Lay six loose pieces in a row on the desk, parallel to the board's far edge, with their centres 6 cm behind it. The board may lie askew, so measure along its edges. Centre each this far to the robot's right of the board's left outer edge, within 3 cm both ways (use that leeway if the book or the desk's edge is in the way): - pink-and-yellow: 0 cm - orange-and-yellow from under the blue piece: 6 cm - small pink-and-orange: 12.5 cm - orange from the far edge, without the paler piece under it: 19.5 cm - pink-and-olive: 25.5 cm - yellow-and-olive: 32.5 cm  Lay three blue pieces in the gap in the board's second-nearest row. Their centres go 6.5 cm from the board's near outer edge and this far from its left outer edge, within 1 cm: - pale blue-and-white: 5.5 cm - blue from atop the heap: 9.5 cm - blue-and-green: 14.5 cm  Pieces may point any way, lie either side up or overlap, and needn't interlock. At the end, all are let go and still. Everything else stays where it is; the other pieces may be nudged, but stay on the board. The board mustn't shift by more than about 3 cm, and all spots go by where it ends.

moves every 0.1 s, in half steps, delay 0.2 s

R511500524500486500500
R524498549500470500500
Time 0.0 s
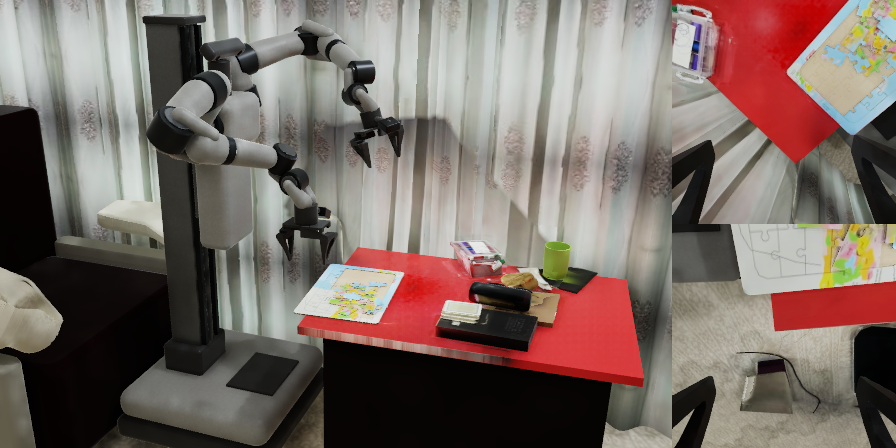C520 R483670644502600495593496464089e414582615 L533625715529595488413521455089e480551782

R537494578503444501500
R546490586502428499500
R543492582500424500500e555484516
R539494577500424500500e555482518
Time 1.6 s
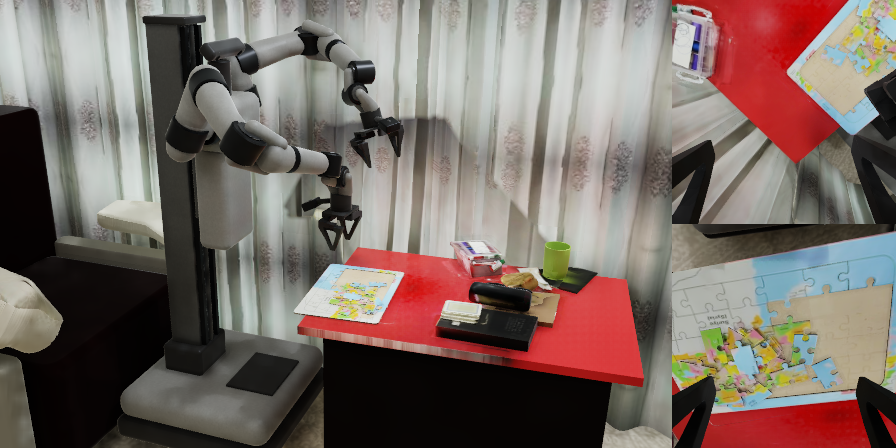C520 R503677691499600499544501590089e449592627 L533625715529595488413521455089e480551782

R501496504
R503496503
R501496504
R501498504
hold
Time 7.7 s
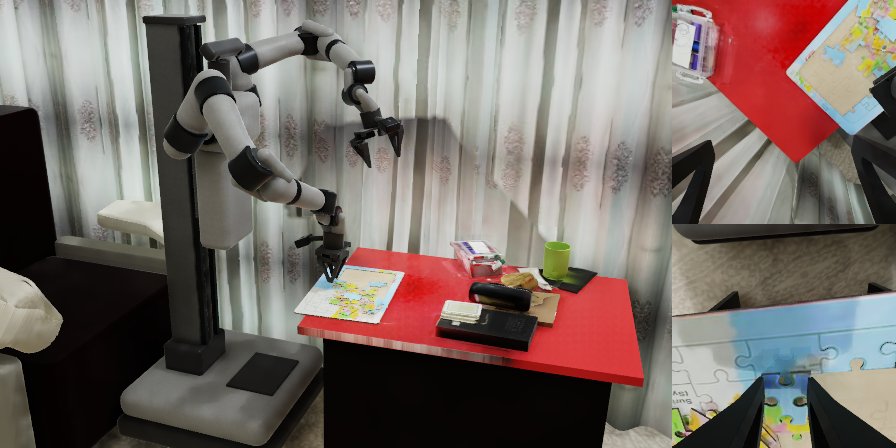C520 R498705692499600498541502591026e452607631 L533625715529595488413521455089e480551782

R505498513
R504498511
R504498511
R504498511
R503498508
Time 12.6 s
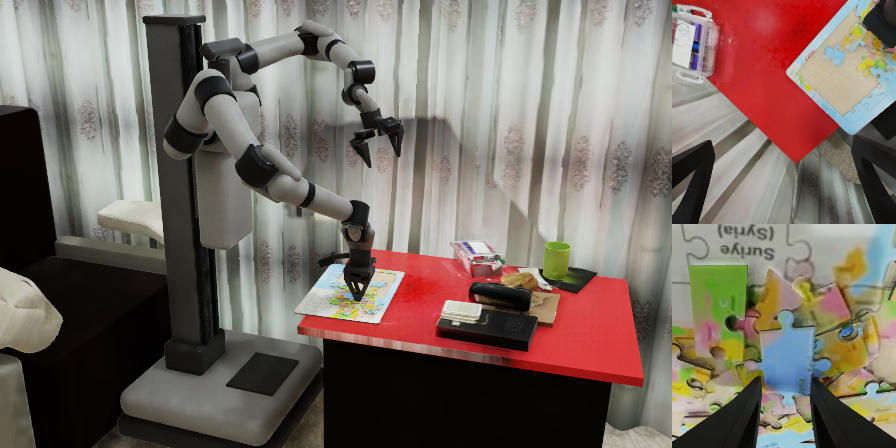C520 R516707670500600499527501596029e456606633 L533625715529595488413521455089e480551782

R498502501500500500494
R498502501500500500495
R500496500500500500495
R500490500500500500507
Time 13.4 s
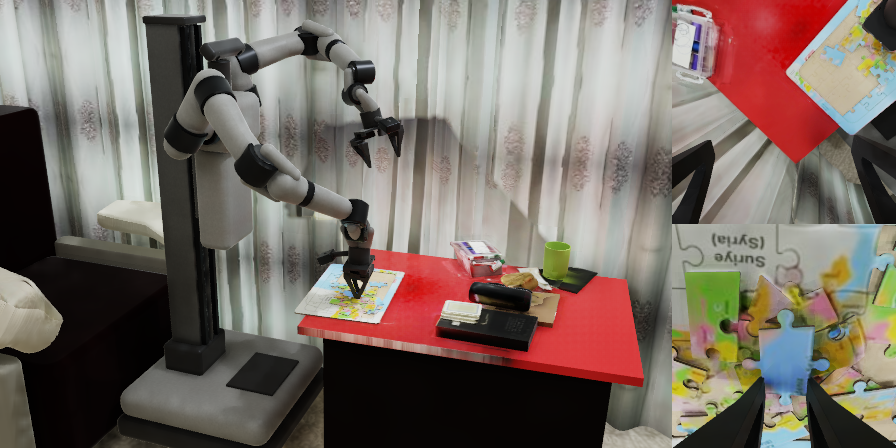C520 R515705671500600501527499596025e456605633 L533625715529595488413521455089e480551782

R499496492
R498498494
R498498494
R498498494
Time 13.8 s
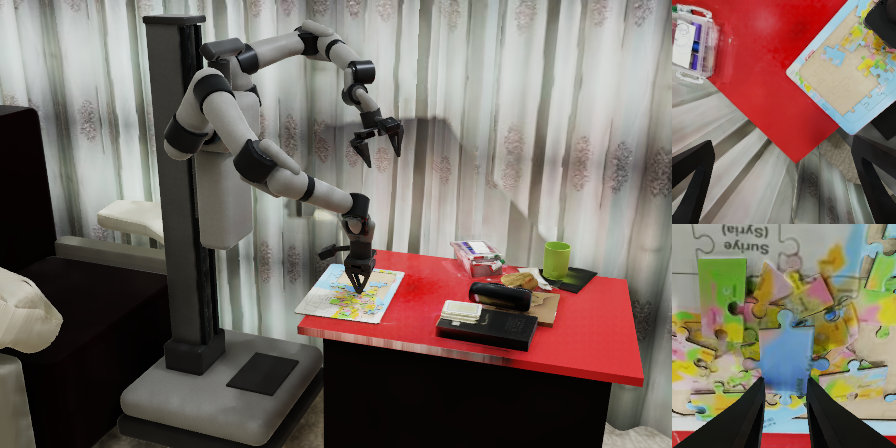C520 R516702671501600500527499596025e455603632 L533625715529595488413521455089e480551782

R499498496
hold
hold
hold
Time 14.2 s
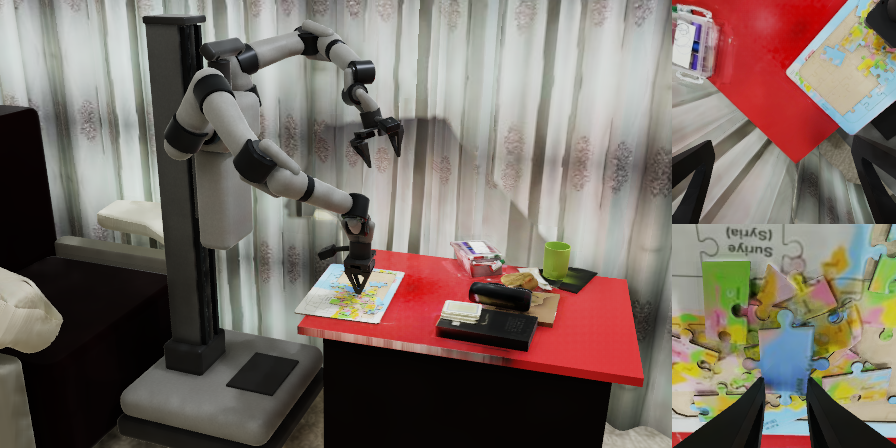C520 R516702670500600500527500596026e455603632 L533625715529595488413521455089e480551782

R496496518
R494494536
R488496568
R488498590
R483498611
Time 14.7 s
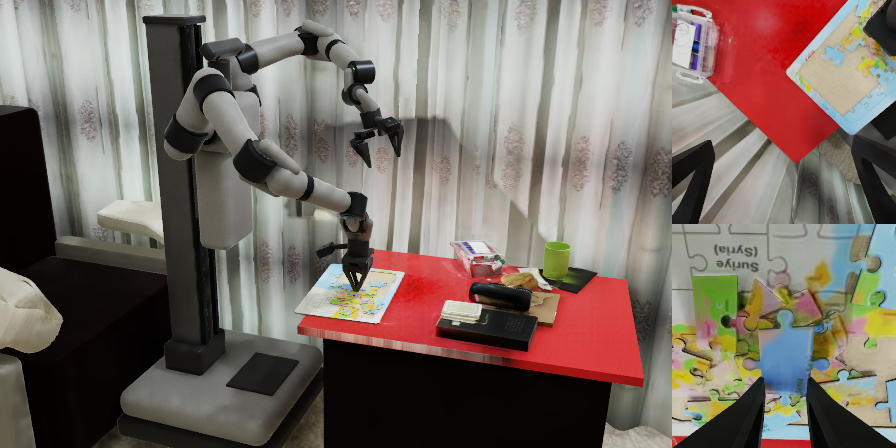C520 R514701674500600499528501596026e455603632 L533625715529595488413521455089e480551782

R482500615
R482510598
R484516586
R491526552
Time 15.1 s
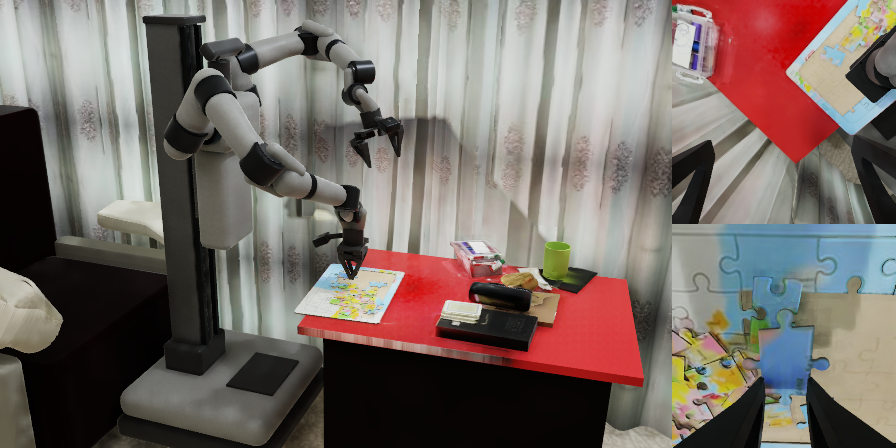C520 R511701693500600499528501596026e458606636 L533625715529595488413521455089e480551782

R497532527
R502524506
R503510501
R506502504
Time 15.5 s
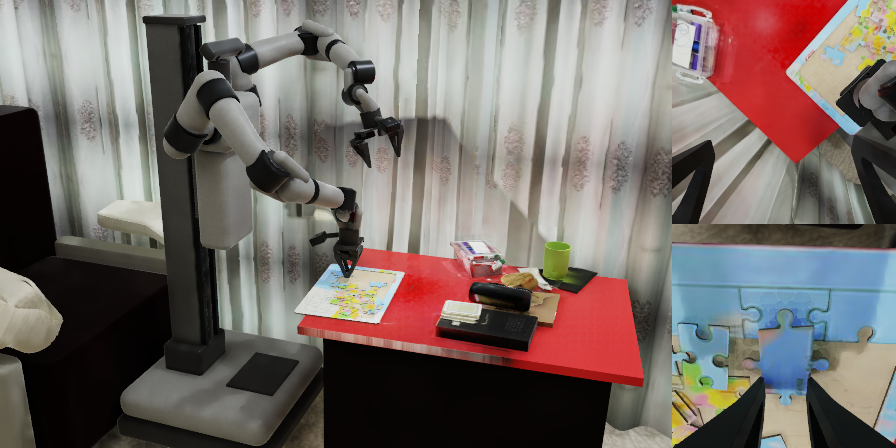C520 R509706702499600499527501596026e461611641 L533625715529595488413521455089e480551782

R506500504
R506500504
R503500503
hold
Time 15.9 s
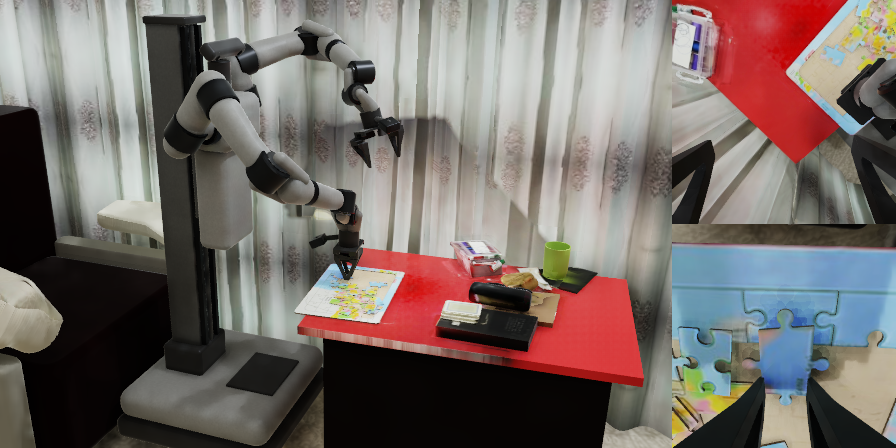C520 R509706702499600499527501596026e461612641 L533625715529595488413521455089e480551782

hold
hold
R501500502500500500514
R501500502500500500510
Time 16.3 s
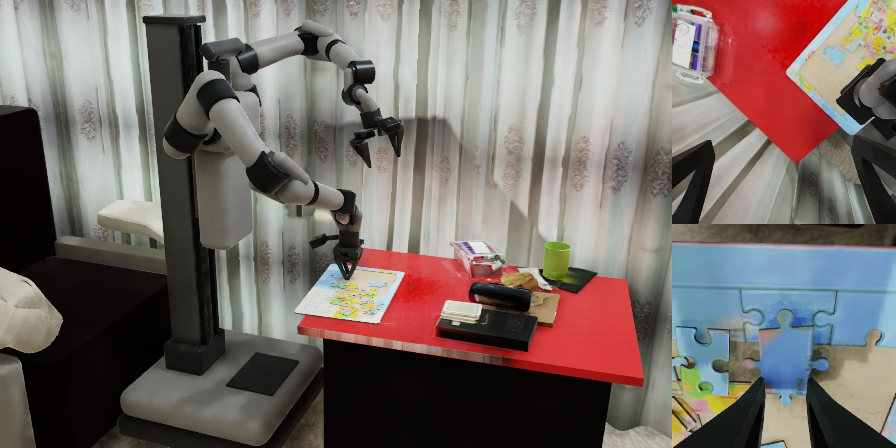C520 R509706702500600499527501596026e461612641 L533625715529595488413521455089e480551782

R500500500500500500505
hold
hold
hold
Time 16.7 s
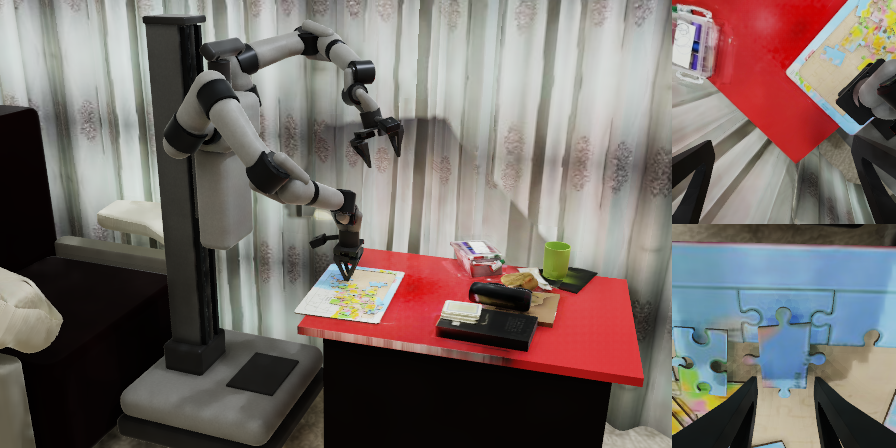C520 R509706703500600499527501596036e461612641 L533625715529595488413521455089e480551782

R509478497500496500500
R517456494500492500500
R560454478500476500500
R598468465500464500500
R607494461497466499500
R588508479500466500500
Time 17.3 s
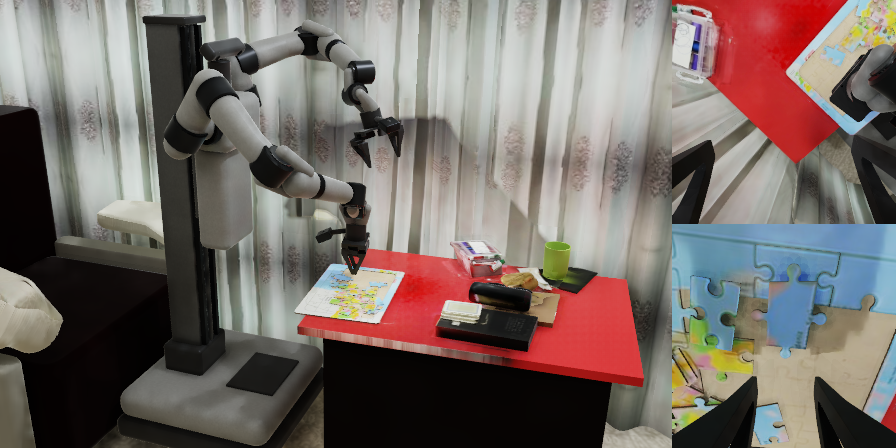C520 R517701699499600500515500599036e464609644 L533625715529595488413521455089e480551782

R546526503503478501500
R509540514503492501500
R491528516503496503500
R494508506
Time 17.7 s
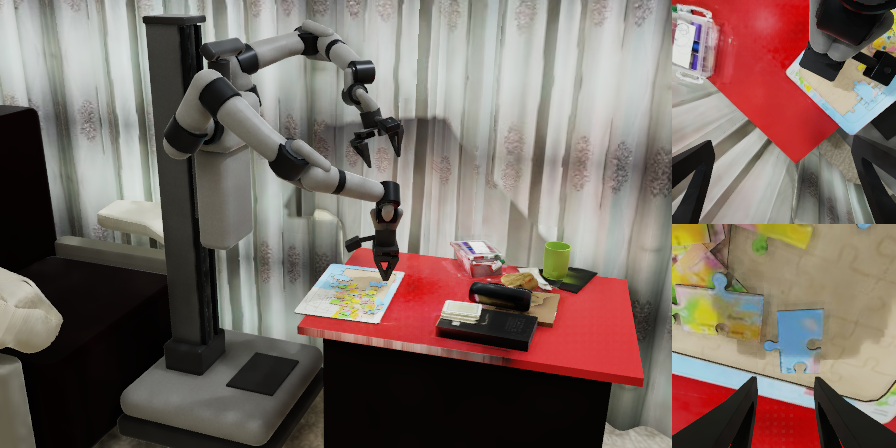C520 R533703693502600498499502600036e472609657 L533625715529595488413521455089e480551782

R503496501
R501496502
hold
hold
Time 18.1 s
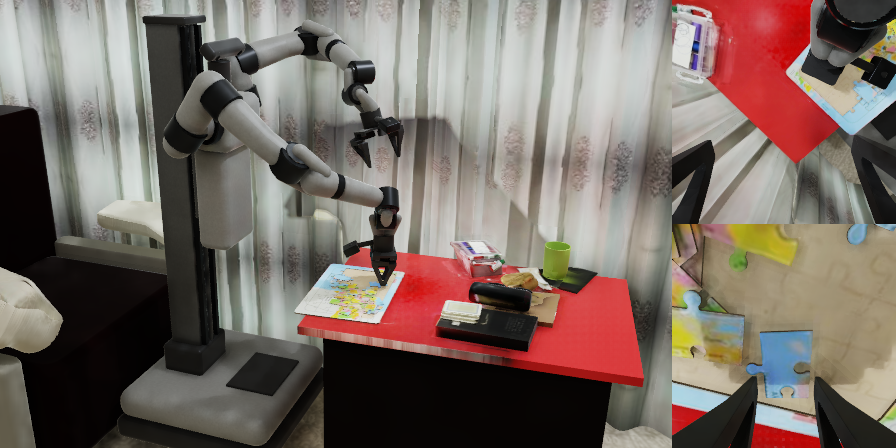C520 R532706694500600500498500600036e473611659 L533625715529595488413521455089e480551782

hold
hold
hold
hold
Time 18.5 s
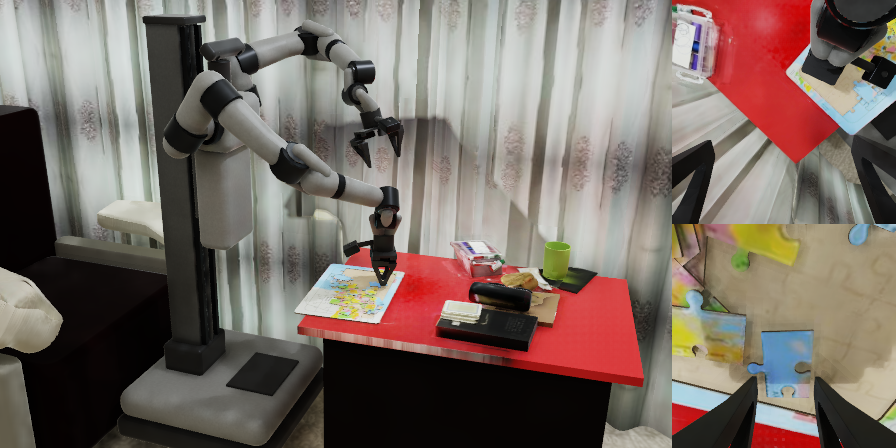C520 R532706694500600500497501600036e473611659 L533625715529595488413521455089e480551782

R503502501
R506504504
R505508507
R501508508
R498512505
R499512503
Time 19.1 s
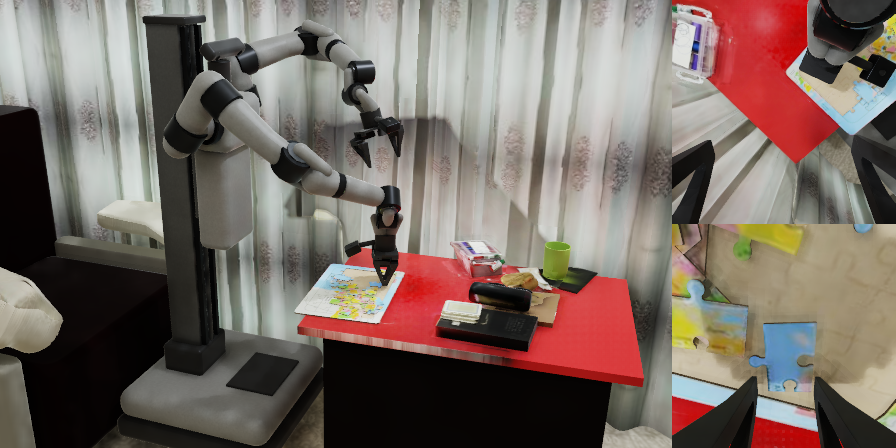C520 R533706694500600499497501600036e473611661 L533625715529595488413521455089e480551782

R498512505
R500500500
R500500500500500500500
hold
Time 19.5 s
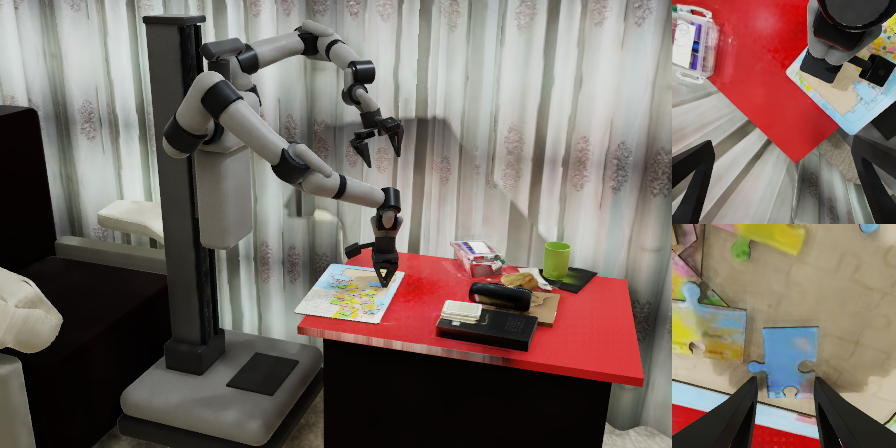C520 R533707694500600499497501600036e473612662 L533625715529595488413521455089e480551782

hold
R500502500500500500495
R500502500500500500495
R500502500500500500494
R500502500500500500494
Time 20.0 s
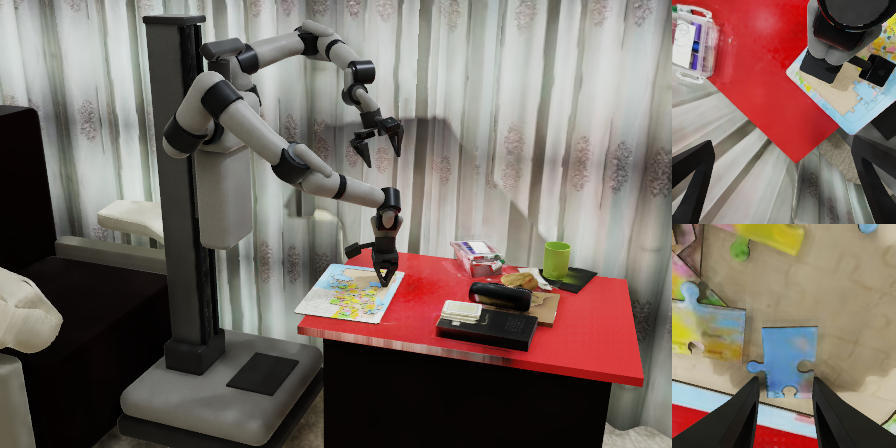C520 R533707694500600499497501600032e473612662 L533625715529595488413521455089e480551782

R500500500500500500494
R500500500500500500494
R500500500500500500495
R500500500500500500495
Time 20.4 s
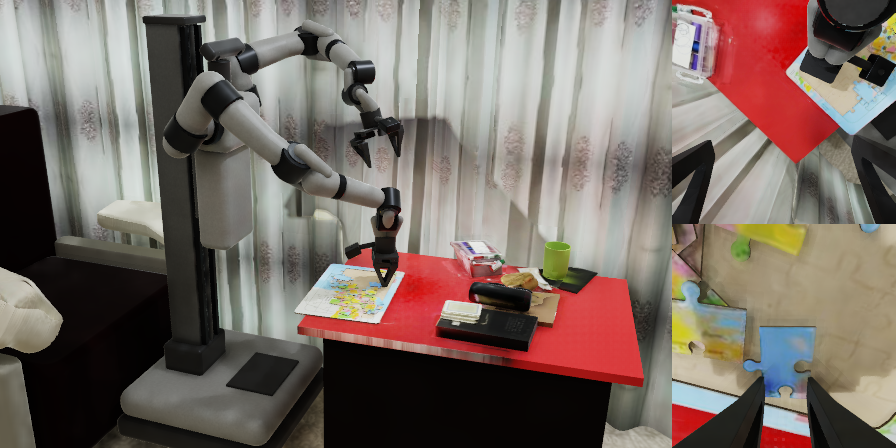C520 R533708694500600499497501600026e473612662 L533625715529595488413521455089e480551782

R500496500500500500507
R500490500
R500476500
R501460497
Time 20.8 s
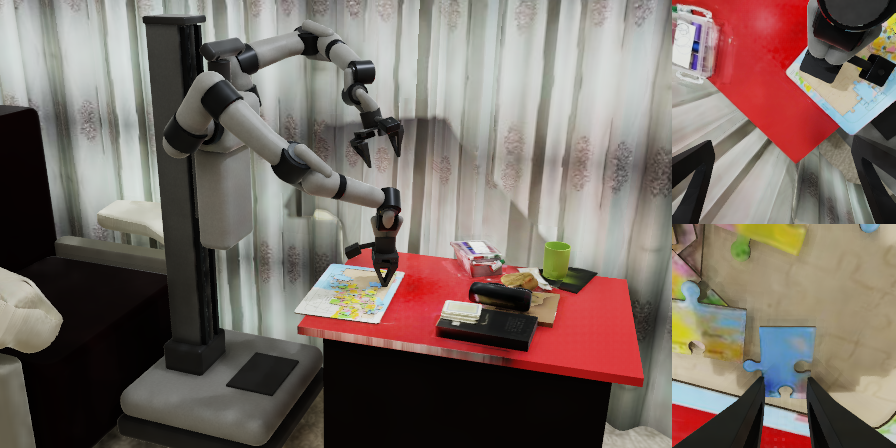C520 R533707694500600499497501600026e473611661 L533625715529595488413521455089e480551782

R503472490
R502490489
R497502492
R499502496
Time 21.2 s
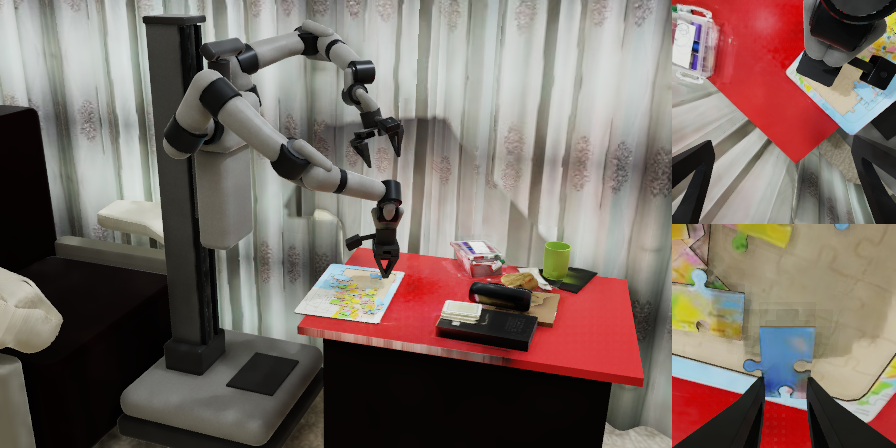C520 R534702695501600500497500600026e473609659 L533625715529595488413521455089e480551782

hold
hold
hold
hold
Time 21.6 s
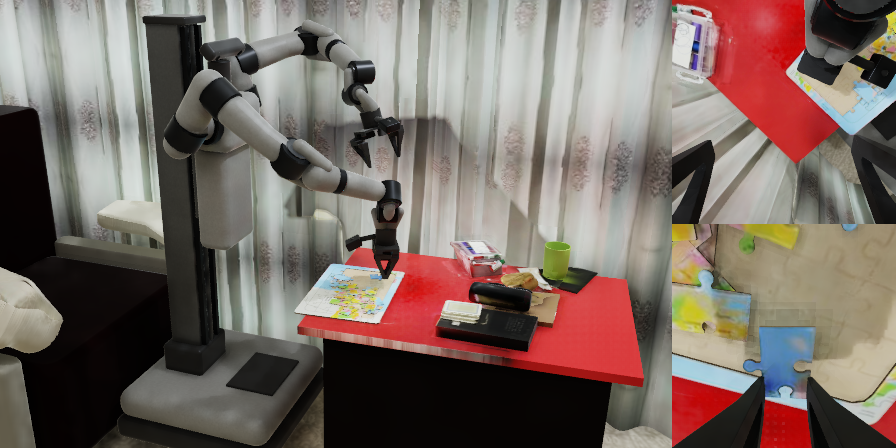C520 R534702694501600499497501600026e473609659 L533625715529595488413521455089e480551782

hold
R484496514500504500500
R469490526500506500500
R443492548500514500500
R427494558499524498500
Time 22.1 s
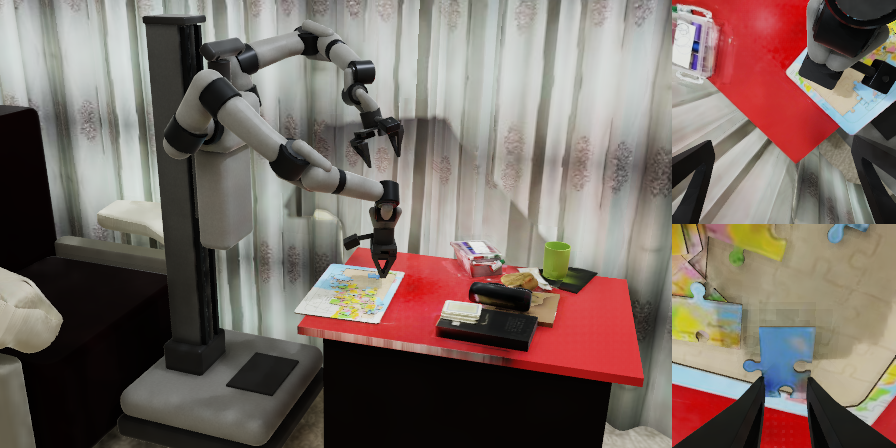C520 R531702697500600500498500600026e472609657 L533625715529595488413521455089e480551782

R421504563500522500500
R430514553500520500500
R457530528498514501500
R478538510
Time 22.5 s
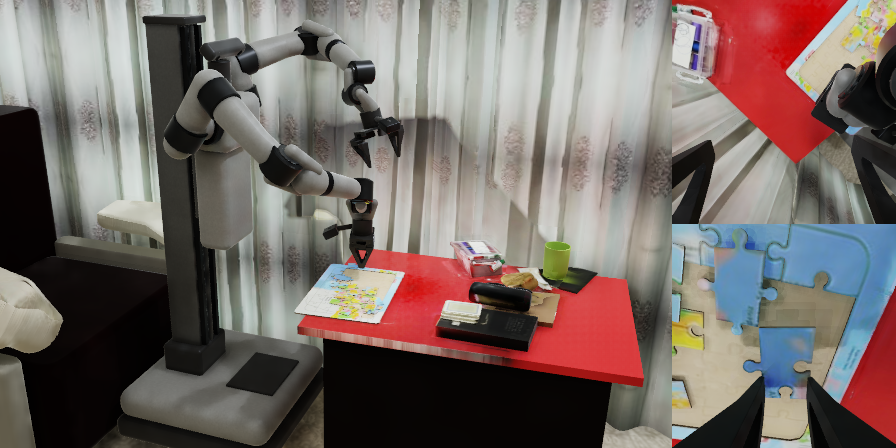C520 R517701711501600500512500599026e467611650 L533625715529595488413521455089e480551782

R498524501
R504508501
R505498507
R504498505
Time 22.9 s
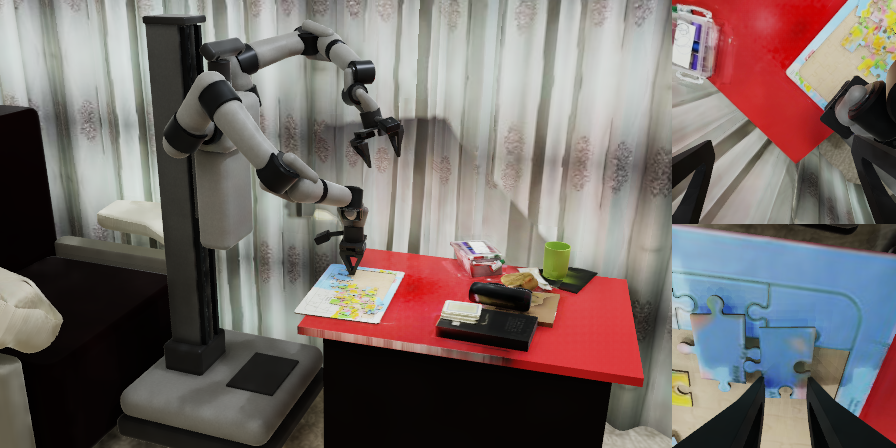C520 R512707712499600498517502599026e466614649 L533625715529595488413521455089e480551782

R505500502
R505500502
R503498503
hold
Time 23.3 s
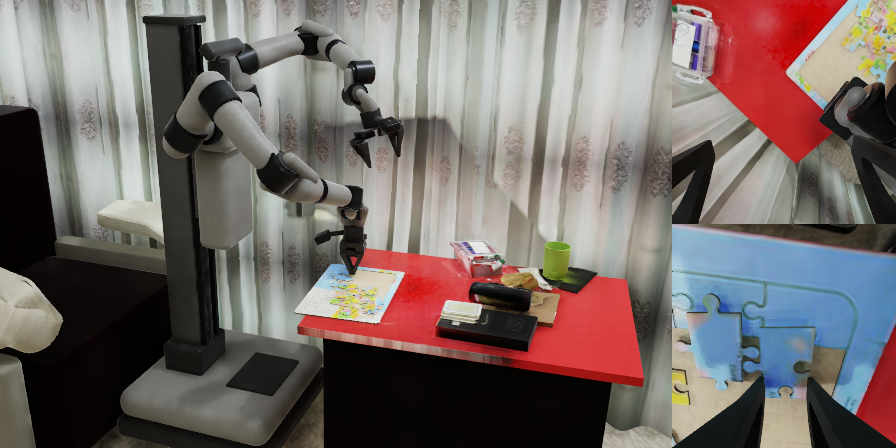C520 R512707712500600498517502599026e466614649 L533625715529595488413521455089e480551782

hold
R502500499502500499514
R500500500502500499510
R499500498500500500505
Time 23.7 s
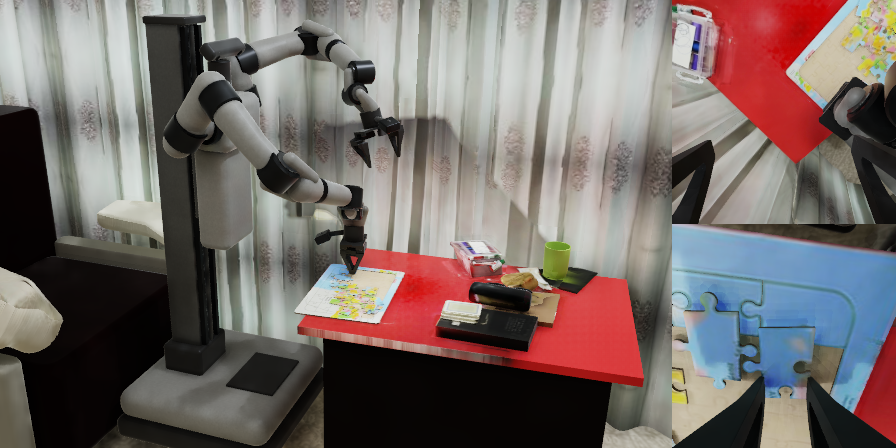C520 R512706713500600499517501599028e466614650 L533625715529595488413521455089e480551782

hold
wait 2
R500480494500508500500
R498460490500516500500
R497462456498540501500
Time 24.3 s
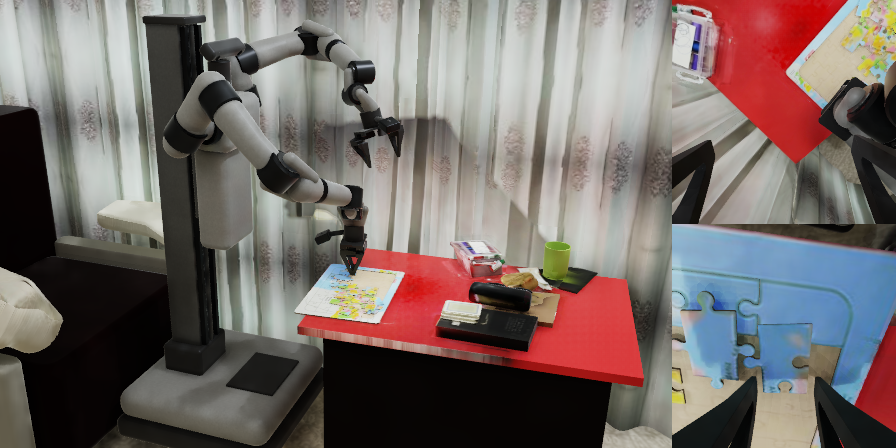C520 R512706713500600500517500598036e465614649 L533625715529595488413521455089e480551782

R499472426498562501500
R496488412497572503500
R493496417497572503500
R493498432499570503500
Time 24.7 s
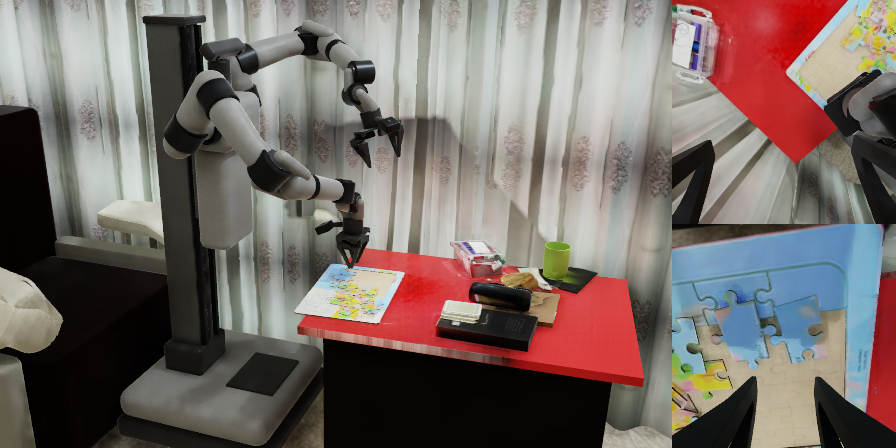C520 R512699706501600500548499588036e461611641 L533625715529595488413521455089e480551782

R488502436499570504500
R488506432499570504500
R487506430501568504500
R487516430501564504500
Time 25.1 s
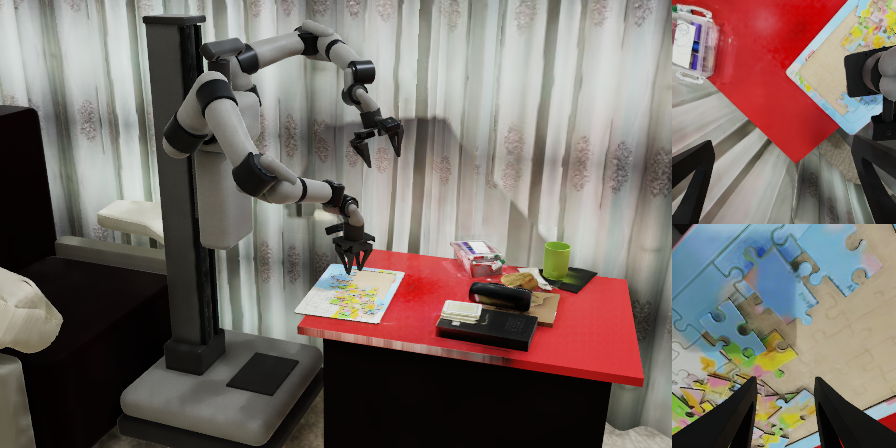C520 R512698692501600499585499553036e453611633 L533625715529595488413521455089e480551782

R490524431501558502500
R491532458503534501500
R493538488503512501500
R494526502
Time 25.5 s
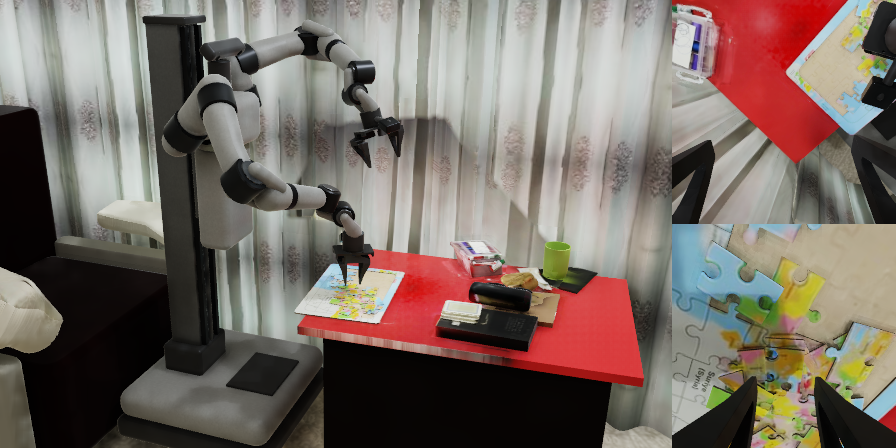C520 R511701678500600498599500513036e448614629 L533625715529595488413521455089e480551782

R499510504
R502500506
R502498506
R504498505
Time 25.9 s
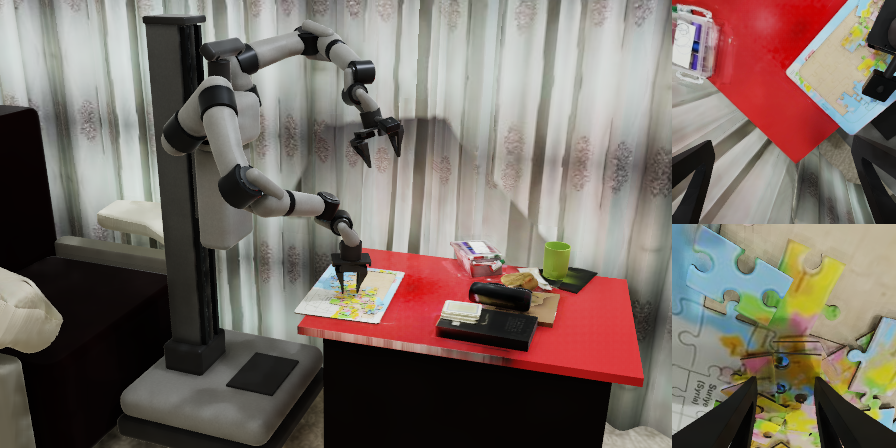C520 R509706676498600499600502509036e447617629 L533625715529595488413521455089e480551782

R504500505
R503498503
R501498502
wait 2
R504504501500498500500
R507504502500494500500
R507504502
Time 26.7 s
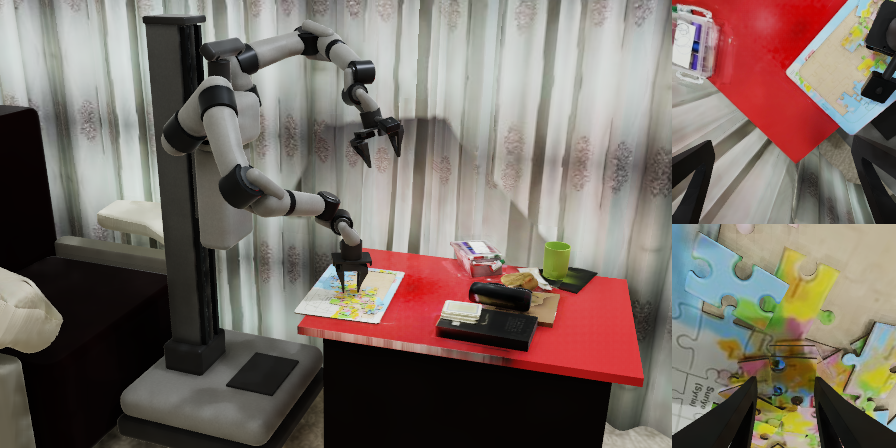C520 R510705677499600499600501510036e447617629 L533625715529595488413521455089e480551782

R504504501
R503506501
R503508501
R503510501
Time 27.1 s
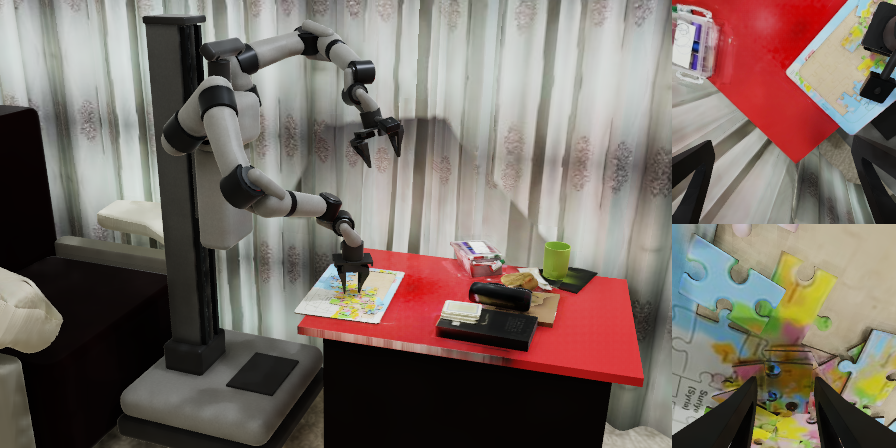C520 R511706678499600500599501512036e447617630 L533625715529595488413521455089e480551782

R501512502
R500500500
R500500500
hold
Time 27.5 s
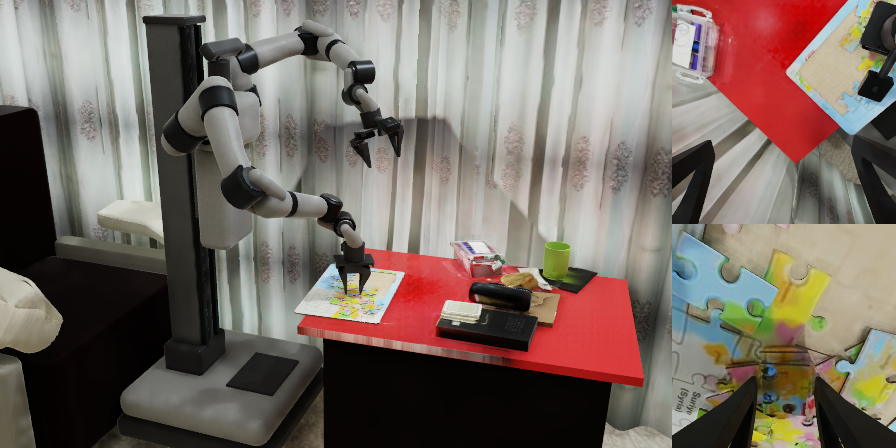C520 R512707678499600500599501512036e448617630 L533625715529595488413521455089e480551782

hold
R500502500500500500495
R500502500500500500495
R498502501500500500494
R498502501500500500494
R498502501500500500494
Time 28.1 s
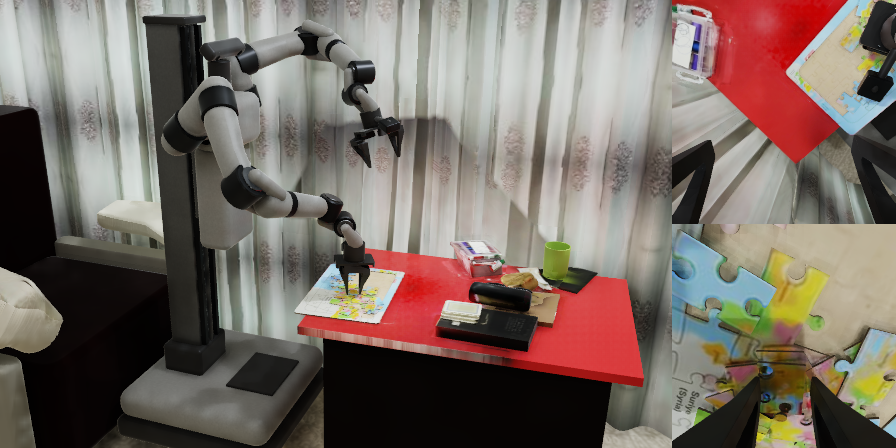C520 R512707678499600500599501512030e448618630 L533625715529595488413521455089e480551782

R498502501500500500494
R498502501500500500494
R500500500500500500494
R500496500500500500494
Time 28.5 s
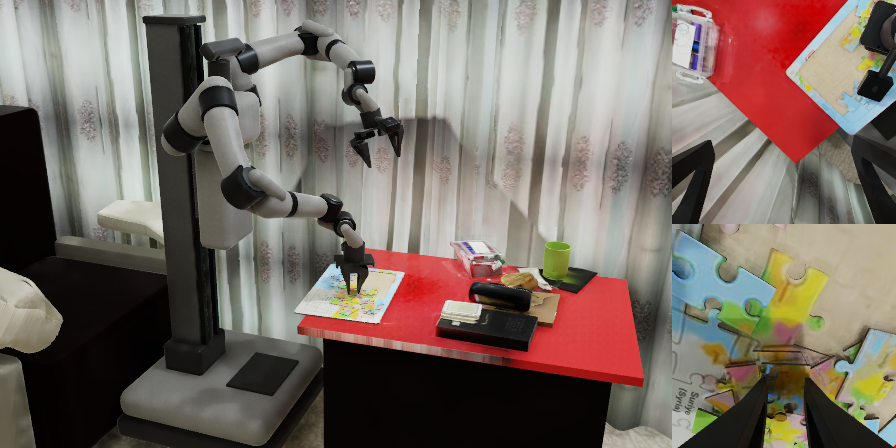C520 R512707678499600500599501512022e448618630 L533625715529595488413521455089e480551782

R500490500500500500495
R499474498500500500495
R500460500501500502507
R499470492
